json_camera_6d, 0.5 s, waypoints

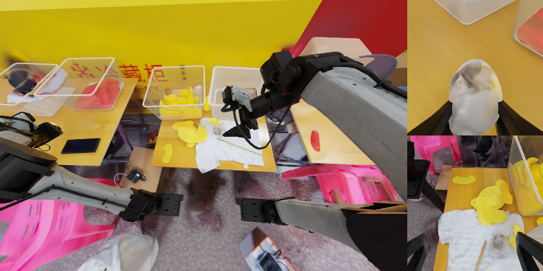R 75 -48 386, -74 30 60, 1 -89 45, 97. L -727 -22 547, -51 -26 82, 73 -63 26, 43. Camera 509, -4 -44 -90
{"right": {"position": [0.075, -0.048, 0.386], "rotation": [-0.673, -0.336, -0.659, 0.008, -0.894, 0.448], "gripper": 0.097}, "left": {"position": [-0.727, -0.022, 0.547], "rotation": [-0.450, -0.732, -0.512, 0.732, -0.630, 0.258], "gripper": 0.043}}

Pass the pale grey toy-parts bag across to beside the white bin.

{"right": {"position": [0.075, -0.048, 0.385], "rotation": [-0.672, -0.336, -0.660, 0.007, -0.894, 0.447], "gripper": 0.098}, "left": {"position": [-0.778, -0.029, 0.575], "rotation": [-0.481, -0.687, -0.545, 0.642, -0.699, 0.314], "gripper": 0.037}}
